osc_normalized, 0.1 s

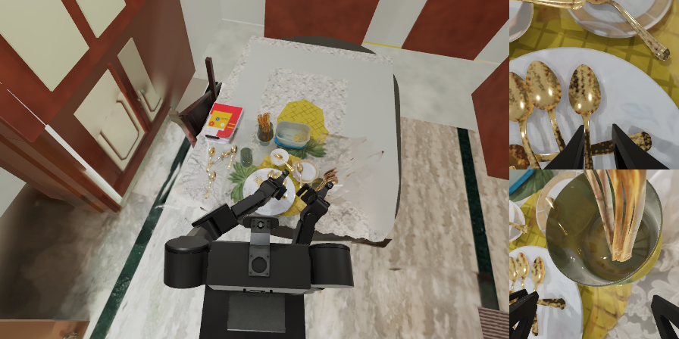R 373 -239 119, 60 -3 -80, -52 -78 -36, 99. L 445 -103 48, 45 -36 -82, -64 -77 -2, 23. Camera -132 13 1248, 49 1 -87, 4 -100 1

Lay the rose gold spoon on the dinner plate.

[0.000, 0.000, 0.000, 0.000, 0.000, 0.000, -0.98, -0.006, -0.001, 0.038, 0.000, 0.000, 0.000, 0.53]
